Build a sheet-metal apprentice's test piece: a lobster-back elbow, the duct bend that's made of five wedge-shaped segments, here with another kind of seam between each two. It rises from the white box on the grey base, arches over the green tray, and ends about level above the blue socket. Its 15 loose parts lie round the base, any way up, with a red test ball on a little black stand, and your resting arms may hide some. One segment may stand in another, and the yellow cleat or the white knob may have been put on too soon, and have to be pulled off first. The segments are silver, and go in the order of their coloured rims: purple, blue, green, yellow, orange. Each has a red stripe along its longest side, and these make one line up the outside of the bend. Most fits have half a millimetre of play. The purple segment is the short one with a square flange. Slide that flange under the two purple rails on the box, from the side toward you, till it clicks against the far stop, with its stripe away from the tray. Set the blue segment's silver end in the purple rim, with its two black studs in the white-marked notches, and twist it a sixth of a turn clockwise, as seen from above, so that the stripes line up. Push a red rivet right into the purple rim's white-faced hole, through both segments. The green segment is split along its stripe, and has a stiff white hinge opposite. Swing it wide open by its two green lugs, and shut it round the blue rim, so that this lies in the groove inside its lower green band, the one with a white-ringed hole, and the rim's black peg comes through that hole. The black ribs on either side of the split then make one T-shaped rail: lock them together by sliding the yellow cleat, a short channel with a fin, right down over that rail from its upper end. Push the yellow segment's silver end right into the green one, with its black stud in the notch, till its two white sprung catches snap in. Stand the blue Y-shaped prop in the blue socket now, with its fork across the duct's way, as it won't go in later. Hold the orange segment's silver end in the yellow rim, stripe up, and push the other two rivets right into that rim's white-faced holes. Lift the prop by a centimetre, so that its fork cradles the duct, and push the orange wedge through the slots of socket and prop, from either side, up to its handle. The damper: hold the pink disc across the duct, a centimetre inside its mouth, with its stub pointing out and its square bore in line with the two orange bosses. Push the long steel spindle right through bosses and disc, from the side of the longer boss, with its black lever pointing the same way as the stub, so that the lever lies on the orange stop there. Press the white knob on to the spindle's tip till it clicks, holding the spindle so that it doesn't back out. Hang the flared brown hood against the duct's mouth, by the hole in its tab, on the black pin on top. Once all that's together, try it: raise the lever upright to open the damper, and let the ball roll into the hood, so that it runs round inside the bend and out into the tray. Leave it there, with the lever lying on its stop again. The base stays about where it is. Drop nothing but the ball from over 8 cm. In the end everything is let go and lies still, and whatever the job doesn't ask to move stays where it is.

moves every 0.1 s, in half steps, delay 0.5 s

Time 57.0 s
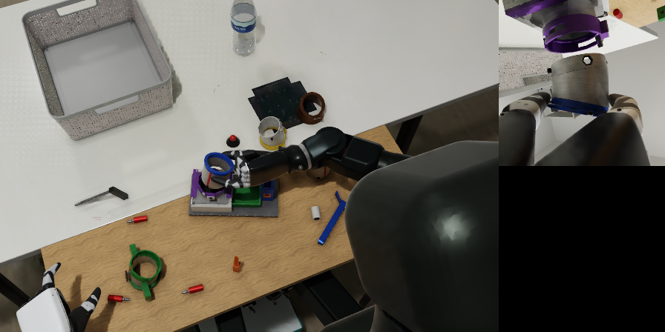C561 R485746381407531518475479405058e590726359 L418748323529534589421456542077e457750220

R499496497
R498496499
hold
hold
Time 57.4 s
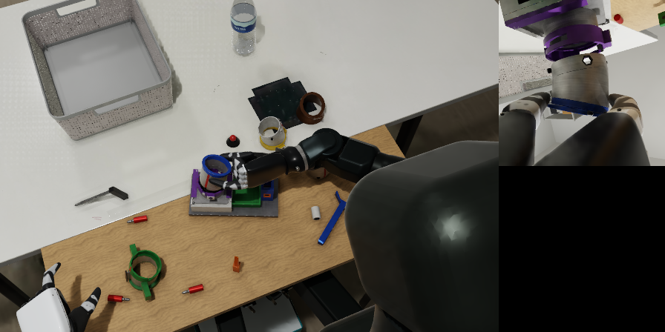C561 R484748381407531517475479405058e588727359 L418748323529534589421456542077e457750220

hold
hold
hold
R498506499
R499512497497498501490
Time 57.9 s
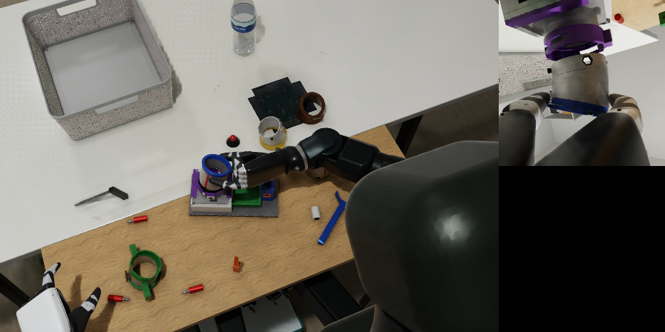C561 R484748381406531517476479405058e587727359 L418748323529534589421456542077e457750220

R499514497
R498510499
R498506499
hold
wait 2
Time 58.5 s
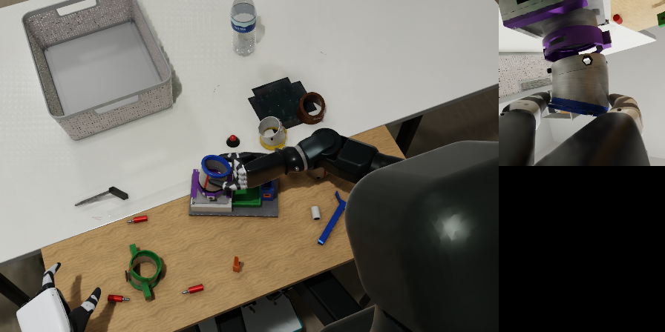C561 R483748381406530516477479405058e587727358 L418748323529534589421456542077e457750220

hold
R504502502
R505502504
R505502504
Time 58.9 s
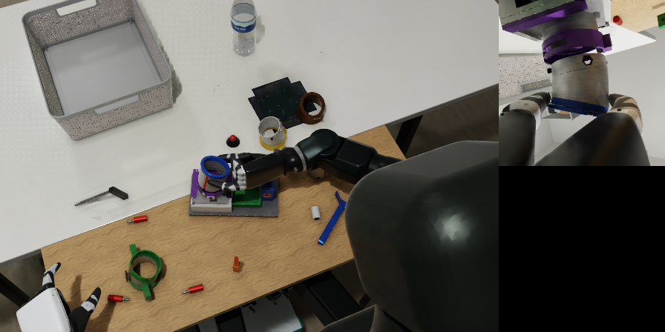C561 R483749381406530516477479405058e586727358 L418748323529534589421456542077e457750220

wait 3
R500502500
R498506499497502501490
R500508500
R498510499
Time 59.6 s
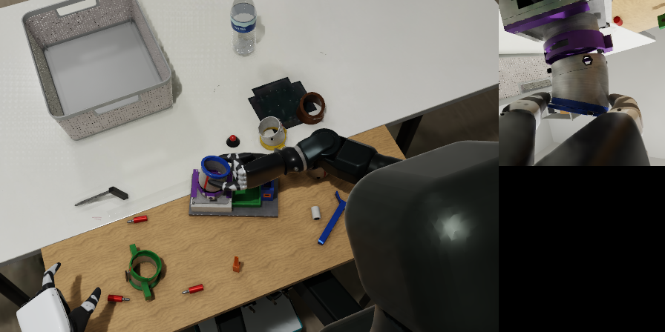C561 R483749381406530516477479405058e586727358 L418748323529534589421456542077e457750220

R498510499
R499508497
R499508497
R501508498
R499508497
R501508498
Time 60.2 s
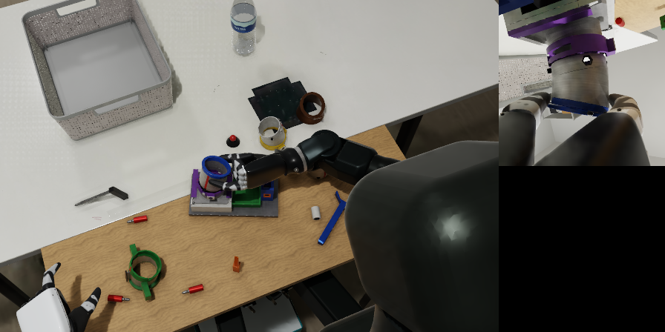C561 R483750382406530517476478405058e586728358 L418748323529534589421456542077e457750220

R501506498
R501506498
R500502500499500497460
R500502500498500499460
